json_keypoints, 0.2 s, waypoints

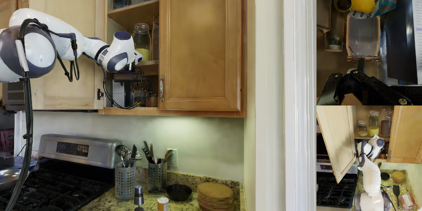R 870 140 647, 77 42 -48, -48 88 -1, 87. Camera 18 -440 512, 91 42 1, 42 -91 1
{"arm": {"points": [777.8, 90.6, 705.5, 895.9, 93.5, 647.9, 844.6, 187.5, 647.1]}}

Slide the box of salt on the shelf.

{"arm": {"points": [777.0, 89.7, 707.6, 895.2, 94.8, 650.2, 842.2, 188.3, 650.0]}}
